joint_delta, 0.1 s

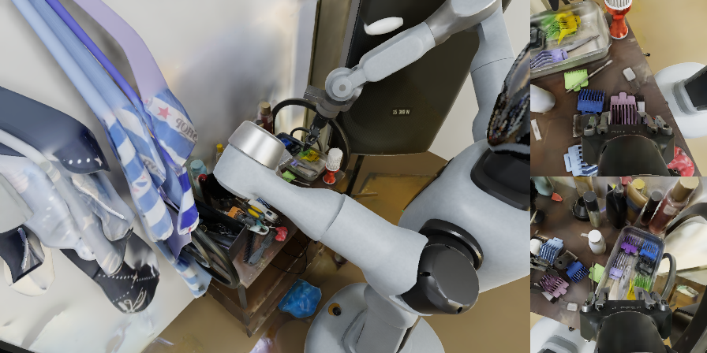R joints -119 -61 66 103 145 -36 24, 517 -155 133, 27 8 -96, 42 -91 5, 46. L joints 137 72 -63 -87 -70 6 37, 452 20 19, -10 -36 -93, -97 26 0, 49. Camera 61 533 917, 45 -46 -77, -72 -69 0

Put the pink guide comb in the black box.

L480495497492495505511486
